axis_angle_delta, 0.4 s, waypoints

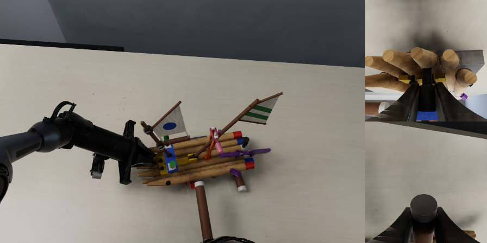R 104 -77 92, 27 34 -90, -20 93 30, 22. L 301 87 76, 9 -74 -67, 99 13 -2, 16. Camera -8 -31 734, 55 6 -83, 10 -99 0

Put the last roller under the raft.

right position: 0.0 2.2 -6.9; rotation: -0.52 -0.23 0.82 30.3; gripper: 0.0
left position: 0.2 -0.1 0.3; rotation: 0.93 -0.17 0.33 1.4; gripper: 0.0
